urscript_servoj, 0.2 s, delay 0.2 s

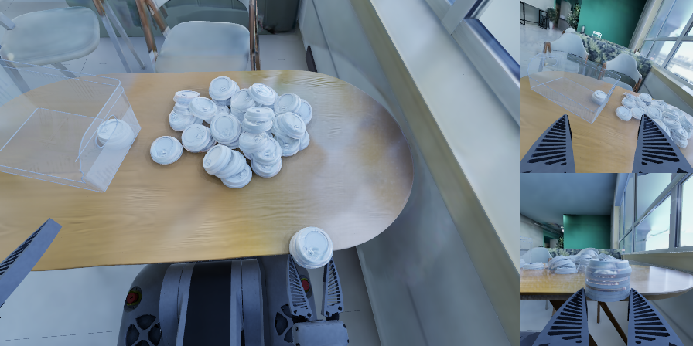R joints -111 -22 -23 -80 -2 58 -33, 332 -214 0, 100 0 4, 0 -100 0, 73. L joints 141 -16 -8 -168 -17 32 -11, 358 250 186, 93 -2 -35, 10 -94 32, 119. Camera 254 -87 545, 48 -5 -88, -6 -100 3
servoj([-1.9459, -0.3784, -0.3952, -1.3945, -0.0430, 1.0111, -0.5833]) # right
rq_move(99) # right
servoj([2.4584, -0.2867, -0.1446, -2.9406, -0.2963, 0.5545, -0.1908]) # left
rq_move(2) # left

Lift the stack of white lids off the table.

servoj([-1.9774, -0.3877, -0.3881, -1.4351, -0.0489, 1.0006, -0.5906]) # right
rq_move(130) # right
servoj([2.4223, -0.1674, -0.2934, -2.8790, -0.4328, 0.5277, -0.2397]) # left
rq_move(29) # left
